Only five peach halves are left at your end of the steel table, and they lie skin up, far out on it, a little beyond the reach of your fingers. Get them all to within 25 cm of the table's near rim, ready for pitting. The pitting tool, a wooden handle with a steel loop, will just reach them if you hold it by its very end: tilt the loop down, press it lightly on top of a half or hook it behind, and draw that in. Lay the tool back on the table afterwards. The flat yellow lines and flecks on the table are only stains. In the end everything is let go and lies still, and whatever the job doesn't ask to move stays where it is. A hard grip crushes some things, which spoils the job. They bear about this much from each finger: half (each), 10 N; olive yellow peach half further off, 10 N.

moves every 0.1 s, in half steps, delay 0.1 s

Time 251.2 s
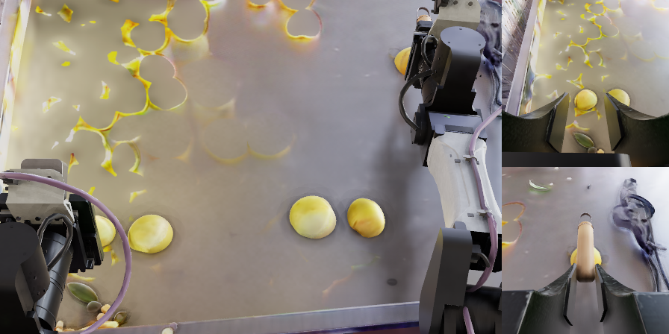C555 R574694441511521597599500489023 L448678358500522598600500500047

R502566471468502504490
R502562471468502504490
R502560469470500504490
R502558469470500506490
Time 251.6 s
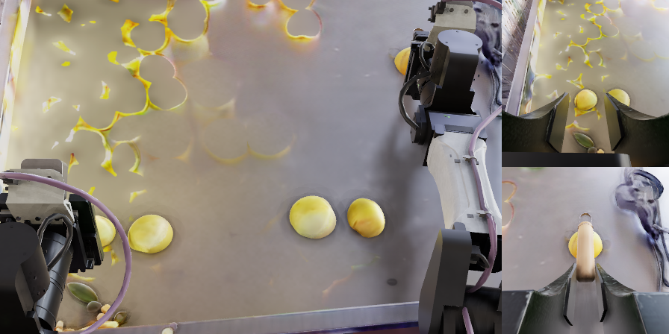C555 R574700439511531594599500489023 L448678358500522598600500500047

R502556468472500505490
R502560466470500506490
R500500500500500500490
R500500500
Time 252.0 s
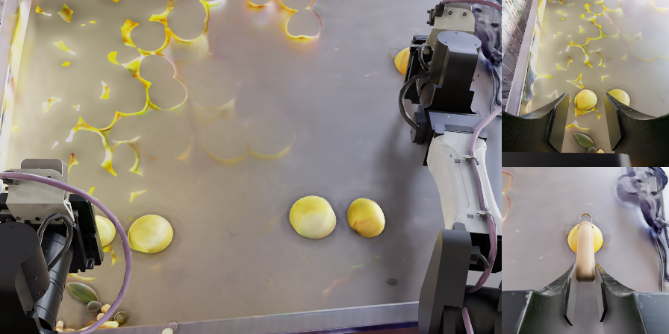C555 R574701438511533594599500489023 L448678358500522598600500500047

hold
hold
R500504498
R500504498
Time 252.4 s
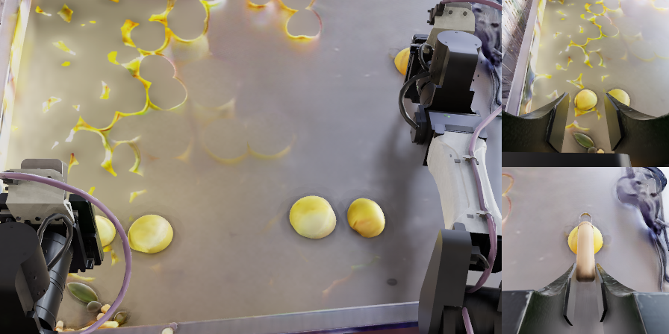C555 R574701439511532594599500489023 L448678358500522598600500500047

R500506498
R499470496500500500490
R498436496504500499490
R497432492
R497428488502500500490
R498438482496500501490
R497444478492500501490
R496456470488500502490
R493466463484500502490
